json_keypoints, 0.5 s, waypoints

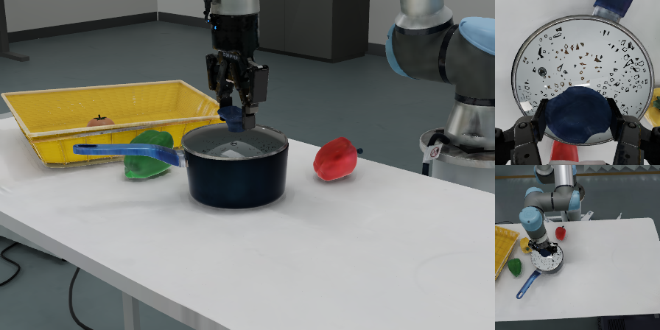R 550 183 128, 0 0 -100, 34 -94 0, 62. Camera 835 1411 479, -23 -92 -32, -97 24 -1
{"arm": {"points": [550.2, 182.4, 248.2, 536.2, 221.6, 128.4, 564.2, 144.3, 128.0]}}

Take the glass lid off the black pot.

{"arm": {"points": [549.4, 183.1, 247.8, 531.2, 233.6, 128.0, 567.4, 133.6, 127.5]}}
